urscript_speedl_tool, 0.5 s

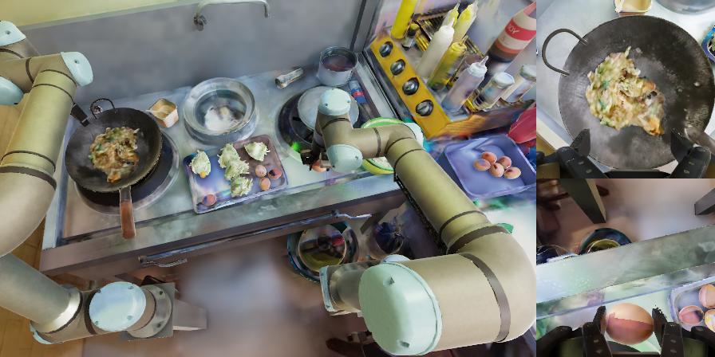R 154 866 500, 0 100 0, -100 0 0, 53. L -636 760 626, 1 100 0, 83 0 -56, 87. Camera 1051, -2 88 47, 100 2 0

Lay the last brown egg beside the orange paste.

speedl(in_tool([-0.004, 0.292, 0.019, 0.00, 0.00, -0.25]), a=5) # right
rq_move(219) # right
speedl(in_tool([0.000, 0.000, 0.000, 0.00, 0.00, 0.00]), a=5) # left
rq_move(0) # left
